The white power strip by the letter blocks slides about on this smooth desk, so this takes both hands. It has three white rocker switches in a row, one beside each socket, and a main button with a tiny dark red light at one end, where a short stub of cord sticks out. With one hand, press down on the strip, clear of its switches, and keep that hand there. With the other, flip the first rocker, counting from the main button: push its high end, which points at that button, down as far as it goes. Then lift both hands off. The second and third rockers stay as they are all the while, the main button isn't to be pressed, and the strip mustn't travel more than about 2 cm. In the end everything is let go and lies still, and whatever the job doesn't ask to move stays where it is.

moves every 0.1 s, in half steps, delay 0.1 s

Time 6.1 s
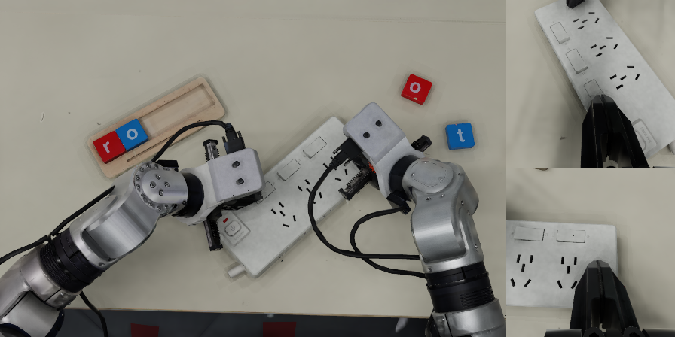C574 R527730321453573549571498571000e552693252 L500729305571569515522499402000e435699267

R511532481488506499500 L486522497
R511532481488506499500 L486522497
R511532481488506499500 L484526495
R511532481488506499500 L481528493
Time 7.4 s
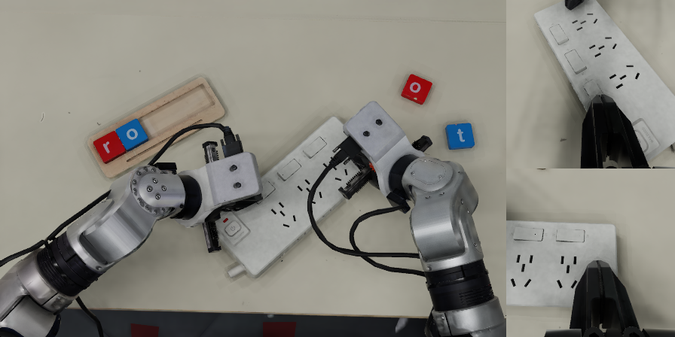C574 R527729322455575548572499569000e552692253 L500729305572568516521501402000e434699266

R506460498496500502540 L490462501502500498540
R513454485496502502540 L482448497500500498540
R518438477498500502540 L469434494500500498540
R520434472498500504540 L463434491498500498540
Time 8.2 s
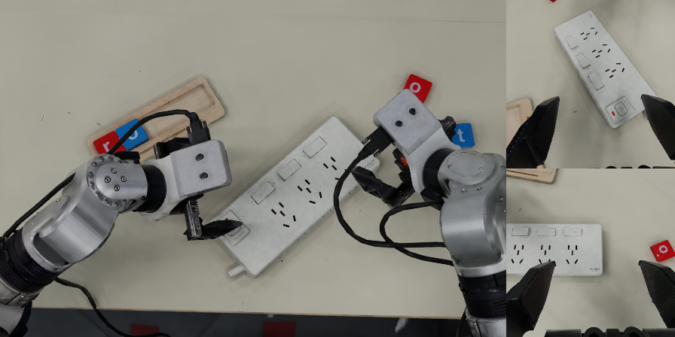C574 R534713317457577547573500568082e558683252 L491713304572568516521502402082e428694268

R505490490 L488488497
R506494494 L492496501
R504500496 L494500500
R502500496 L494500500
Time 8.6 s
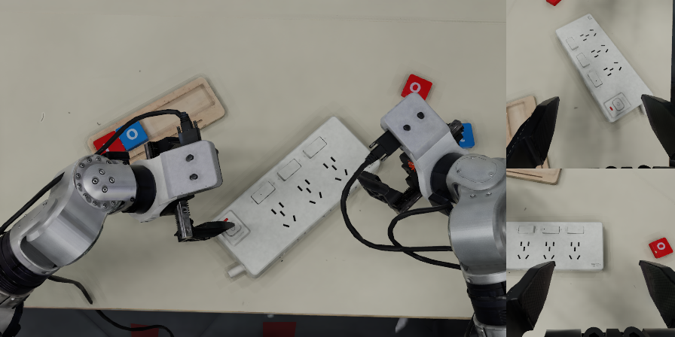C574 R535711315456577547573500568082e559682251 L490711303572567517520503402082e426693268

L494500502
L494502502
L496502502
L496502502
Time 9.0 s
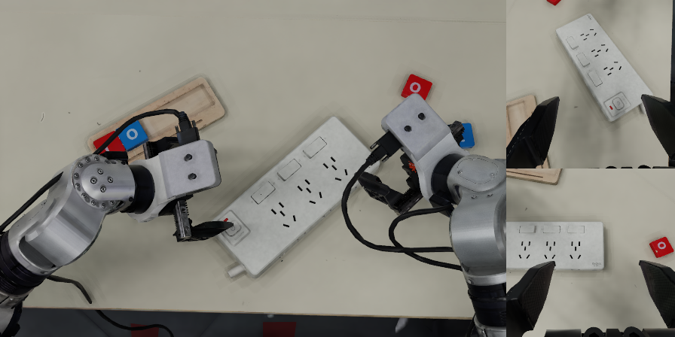C574 R535711315455576546573501568082e559682250 L489711303572567517520502402082e426693268

hold
hold
hold
hold
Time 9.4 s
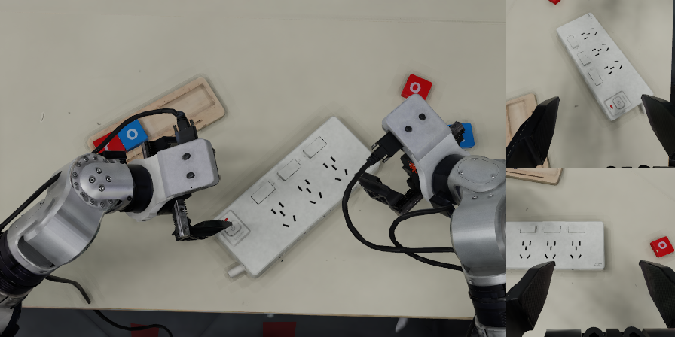C574 R535711315455576546573501568082e559682250 L489711303572567517521502402082e426693268

hold
hold
hold
hold
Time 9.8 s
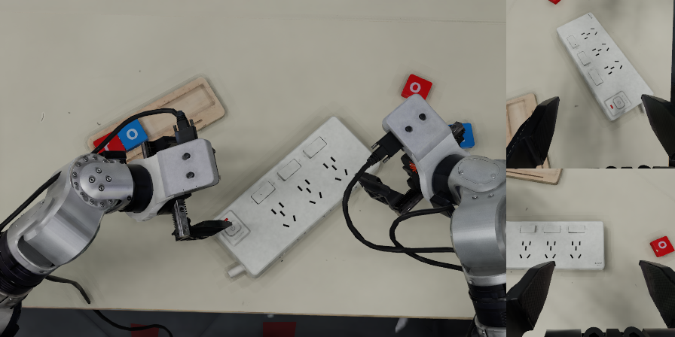C574 R535711315455576546573502568082e559682250 L489711303572567517521502402082e426693268

hold
hold
hold
hold
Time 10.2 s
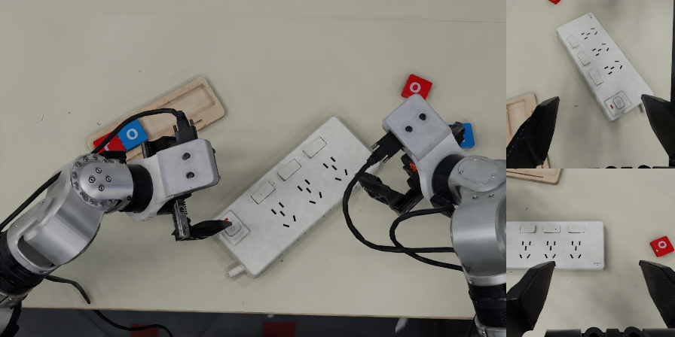C574 R535711315455576546573502568082e559682250 L489711303572567517521502402082e426693268

hold
hold
hold
hold
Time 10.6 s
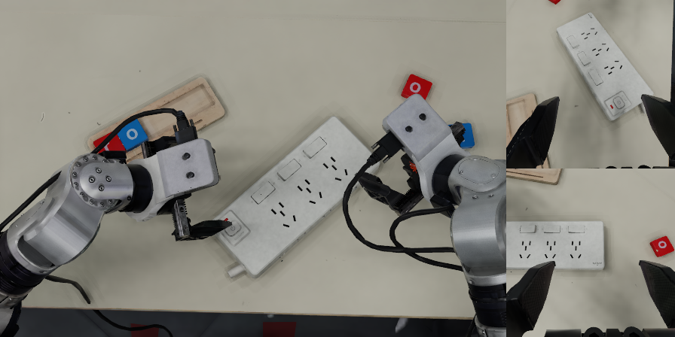C574 R535711315455576546573502568082e559682250 L489711303572567517521502402082e426693268

done
